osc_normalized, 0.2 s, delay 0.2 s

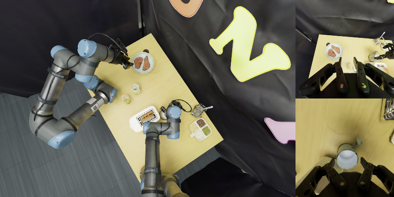R 376 -79 95, 0 0 -100, 33 -94 0, 88. L 308 331 386, 53 -10 -84, 3 -99 13, 42. Camera 224 -31 1158, 8 13 -99, 86 -51 0

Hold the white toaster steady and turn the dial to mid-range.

[-0.207, -0.152, 0.073, 0.048, 0.010, -0.051, 0.35, -0.170, -0.281, -0.131, -0.067, -0.047, 0.012, 0.05]
